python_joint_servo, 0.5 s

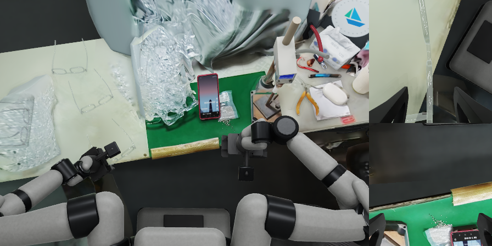R joints -21 82 -21 -140 -21 -47 -83, 301 -188 180, -4 0 -100, 4 100 0, 89. L joints -14 96 -49 -129 31 18 -20, 297 267 31, 21 -36 -91, -87 -50 0, 44. Camera 30 -16 1252, 33 1 -94, 0 -100 -1
right.servo_j([-0.359, 1.434, -0.371, -2.451, -0.373, -0.820, -1.457])
right.gripper.move(0.089)
left.servo_j([-0.239, 1.668, -0.853, -2.246, 0.535, 0.322, -0.355])
left.gripper.move(0.044)

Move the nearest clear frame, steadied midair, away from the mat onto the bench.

left.servo_j([-0.237, 1.669, -0.853, -2.247, 0.535, 0.314, -0.348])
left.gripper.move(0.000)
